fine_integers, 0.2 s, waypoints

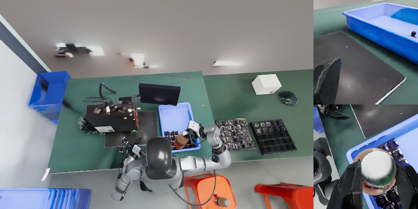R 183 -160 255, 17 71 -68, 92 -36 -15, 31. L 189 93 90, 77 -63 -10, -64 -77 1, 79. Camera -112 22 1204, 47 -2 -88, -5 -100 -1
18289,-15965,25521,-20809,-13193,-7710,3073,18872,9343,8986,19271,-6813,17296,7907

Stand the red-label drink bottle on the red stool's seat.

18277,-24290,27167,-22219,-12408,-9695,0,18852,9366,8964,19286,-6810,17289,7977
